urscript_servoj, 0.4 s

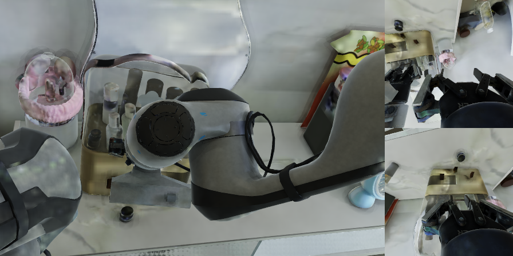R joints 112 -34 -90 -140 -100 136 102, 539 -124 170, 61 -7 -79, 12 99 1, 40. L joints 11 -29 -47 -158 118 154 -144, 444 98 245, 93 5 -37, 2 98 19, 88. Camera -3 -3 751, 70 -28 -66, -20 -96 19
servoj([1.9632, -0.5970, -1.5691, -2.4513, -1.7426, 2.3679, 1.7744]) # right
rq_move(138) # right
servoj([0.1862, -0.5026, -0.8279, -2.7654, 2.0620, 2.6947, -2.5066]) # left
rq_move(1) # left

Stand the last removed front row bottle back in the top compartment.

servoj([1.9546, -0.6000, -1.5697, -2.4608, -1.7177, 2.3544, 1.7596]) # right
rq_move(64) # right
servoj([0.1865, -0.5026, -0.8279, -2.7654, 2.0620, 2.6980, -2.5066]) # left
